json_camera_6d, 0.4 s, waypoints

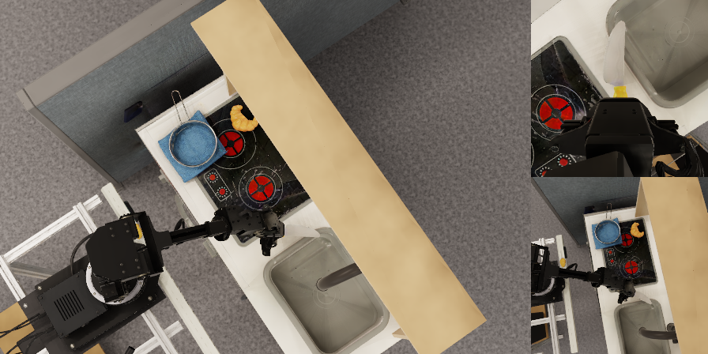R 11 111 1604, 20 17 97, -1 99 -17, 25. Camera 1662, 0 -17 -99
{"arm": {"position": [0.011, 0.111, 1.604], "rotation": [0.980, -0.020, -0.197, -0.015, 0.985, -0.172], "gripper": 0.025}}

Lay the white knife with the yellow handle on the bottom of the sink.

{"arm": {"position": [0.035, 0.172, 1.612], "rotation": [0.972, -0.054, -0.227, 0.015, 0.985, -0.170], "gripper": 0.000}}
